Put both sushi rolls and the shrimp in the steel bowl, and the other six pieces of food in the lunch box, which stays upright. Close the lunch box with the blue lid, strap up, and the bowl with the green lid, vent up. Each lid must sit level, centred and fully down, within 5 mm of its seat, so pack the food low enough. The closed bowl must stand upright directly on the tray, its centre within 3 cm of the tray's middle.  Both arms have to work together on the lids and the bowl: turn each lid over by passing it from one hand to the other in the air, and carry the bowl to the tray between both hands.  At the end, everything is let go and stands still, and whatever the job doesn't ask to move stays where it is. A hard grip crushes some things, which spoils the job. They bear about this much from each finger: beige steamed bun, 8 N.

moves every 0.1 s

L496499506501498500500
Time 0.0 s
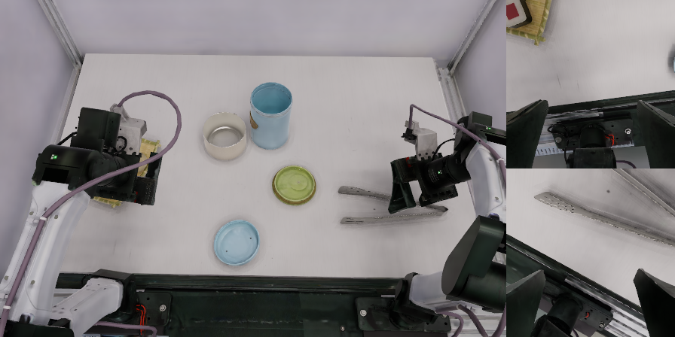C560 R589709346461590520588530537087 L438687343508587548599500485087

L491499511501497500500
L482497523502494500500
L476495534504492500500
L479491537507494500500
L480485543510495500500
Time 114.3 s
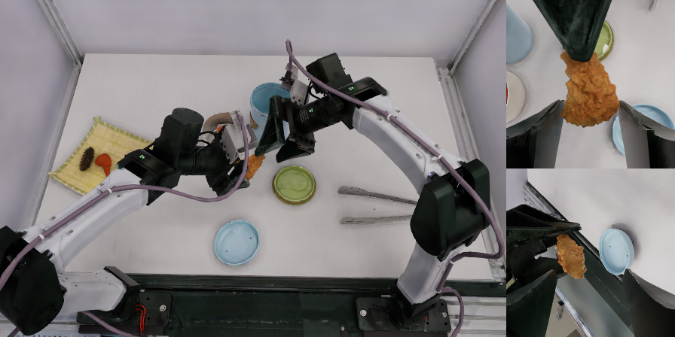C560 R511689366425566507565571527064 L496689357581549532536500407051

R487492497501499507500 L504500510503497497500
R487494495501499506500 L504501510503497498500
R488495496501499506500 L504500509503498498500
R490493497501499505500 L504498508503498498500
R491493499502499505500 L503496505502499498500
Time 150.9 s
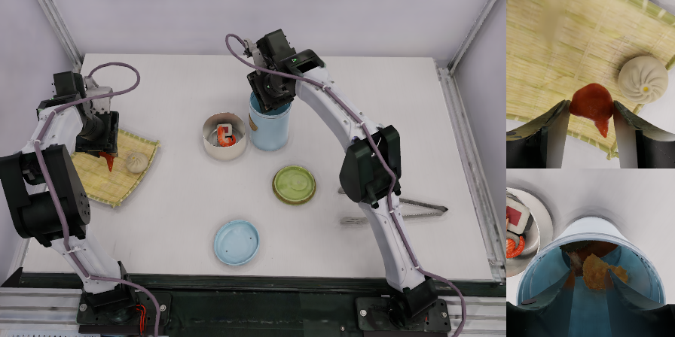C560 R514708417473583548585497553028 L408716387501590544600499500040

R500495501 L546486485508520495500
R500489501502500501500 L546482488510520495500
R500486501503500501500 L543482490511519495500
R500477501506500503500 L545481492512520494500
R500467501508500504500 L545481493512520494500
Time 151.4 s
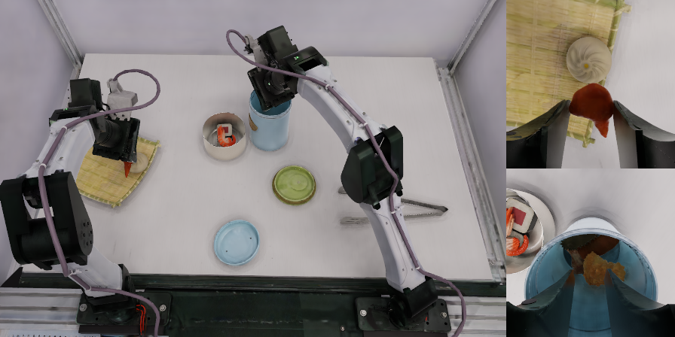C560 R514704417472582550585497552028 L424710381516586549597495477040

R500466501508500504500 L543484494512519495500
R499463501509500506500 L545482493512520494500
R498467499508500507500 L546482493513521494500
R498474498506500507500 L543482494512519494500
R497479492501500509506 L545482493513520494500
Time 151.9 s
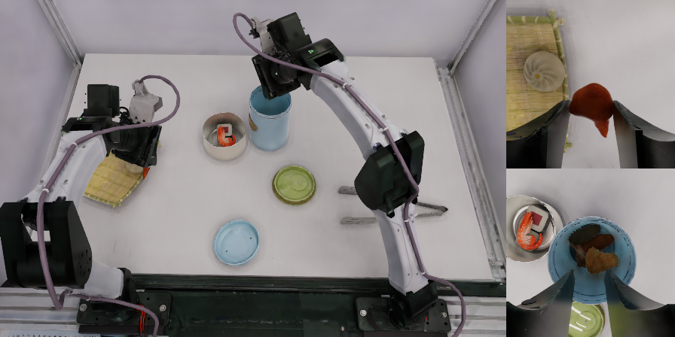C560 R515688415467575558585497552029 L439705377530580552590494457040

R496485487497500511506 L546481492513521494500
R495493484494500511505 L543483492512519494500
R497498478489499512508 L545482492512520494500
R497500476486499514508 L546482492513520493500
R499503475485499513505 L543484492512519494500
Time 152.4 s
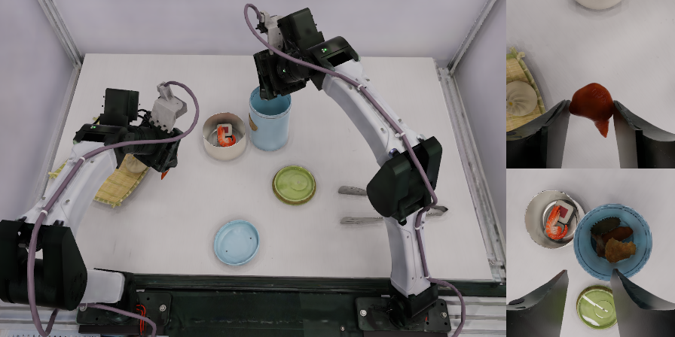C560 R514682408458573554584509553041 L452700374543574552580496440040

R500505470483499513507 L545482491512520493500
R499505467482499513507 L546480491513521493500
R497505469482499512505 L543481492512519493500
R497503468482499513500 L545480490513520493500
R497503467481498513500 L546480490513520493500
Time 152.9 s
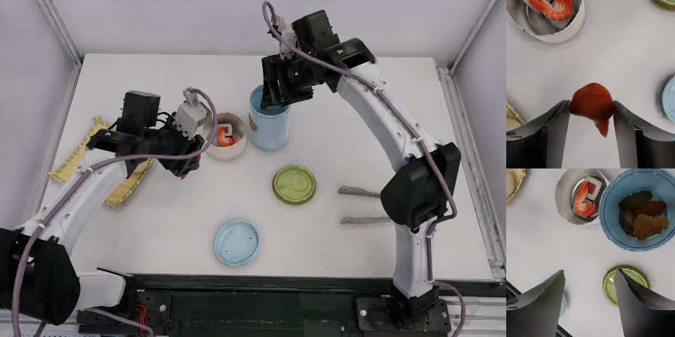C560 R515681396446574540580531550047 L468694370558566547564499423040

R499506467481498512500 L543481490512519493500
R499503467481498513500 L545480490512520493500
R498503466480498514500 L546478490513520492500
R498503468481498513500 L544477491513520492500
R497502467481498513500 L547474492514521492500
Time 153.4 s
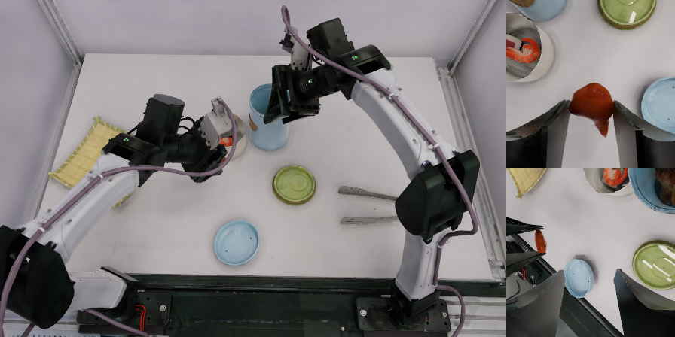C560 R515680384435571527574551544047 L483691364570560539546504411040

R497501465480498514500 L547472493515521491500
R497502468481498513500 L545471495514519491500
R494503468481498513500 L545474496514519491500
R490505468482497514500 L544478497513518491500
R484513471484498511500 L536484498511515492500
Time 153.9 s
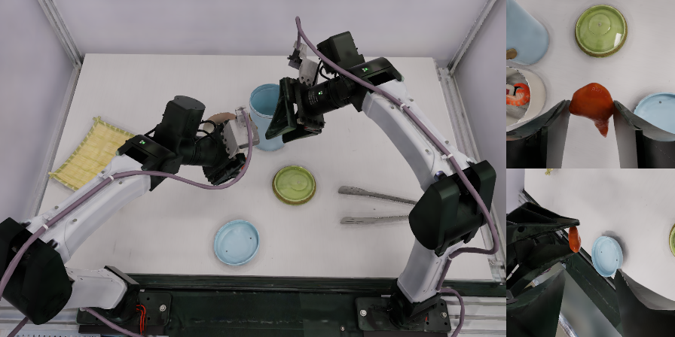C560 R515680372427567515567566535047 L494687361578554530530511405040

R480516478488498509500 L528486500509511493500
R478515487492498507500 L519487503508508493500
R480511493495498506500 L515487504507506494500
R483511496496498505500 L514488503506506494500
R485511497497499504500 L513490502505505495500
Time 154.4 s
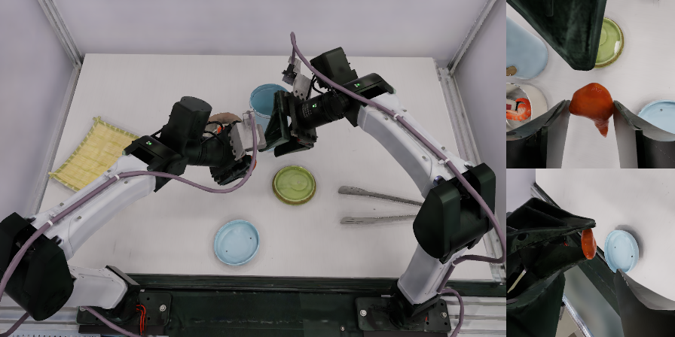C560 R511684366423563509563572529047 L499687360581552528524514404040

R486512496497499503500 L512490502505505495500
R486512495497499503500 L512490502505505495500
R487512497498499502500 L511490502505505495500
R490512498 L510491501504504496500
R490512499 L507493501503503497500
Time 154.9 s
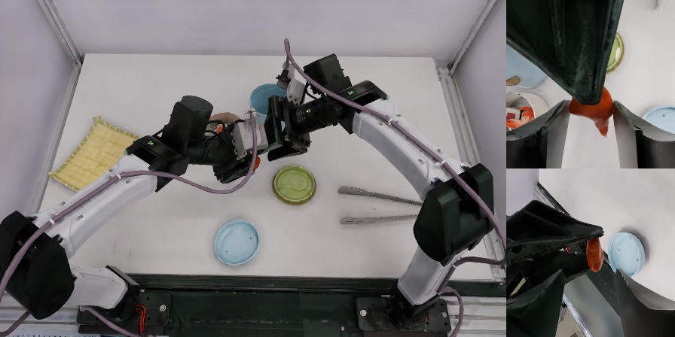C560 R507686364422562508561574529047 L501685361584548526521516404040

R491513499 L504495501
R492512499 L501497501
R494511500
R496510501
R497510501
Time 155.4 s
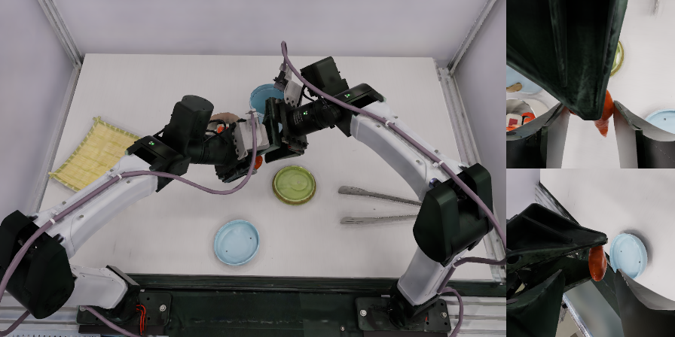C560 R506687364421561508561574529047 L502684361585547526520517403040

R497510501498500500494
R497510501498500500494
R497509501498500500487
R497507501498499500487
R498506501499499500487
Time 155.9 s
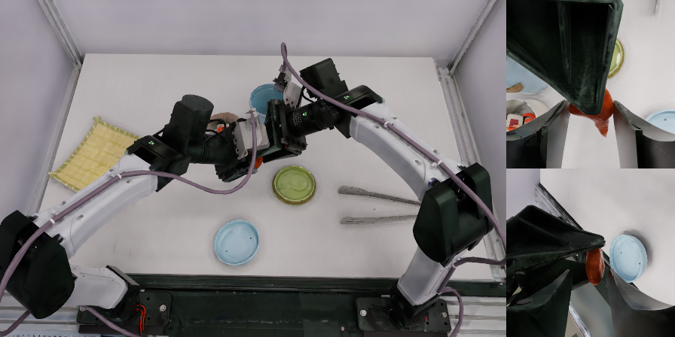C560 R505688364421561508561574529033 L502684361585546526520517404040

R498506500498499499487
R499506500498499499487
R499506500498499499487
R499504499498499500489
R499501499499499500491
